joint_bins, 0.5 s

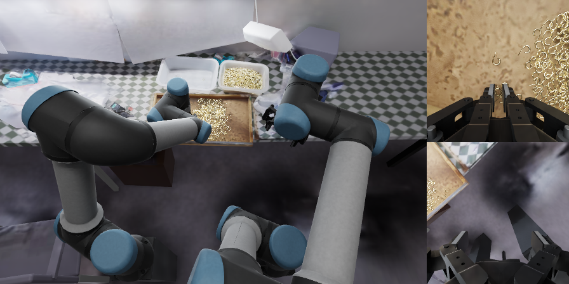R joints -205 -117 117 -88 -91 17, 321 -255 307, -3 1 -100, -66 -75 2, 85. L joints -212 -65 113 -138 -90 -50, 530 82 23, 0 0 -100, 32 -95 -1, 10. Camera -89 -20 1018, 48 -2 -88, -3 -100 1

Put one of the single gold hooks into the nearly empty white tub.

128 128 128 128 128 128 255 128 128 128 129 128 128 0
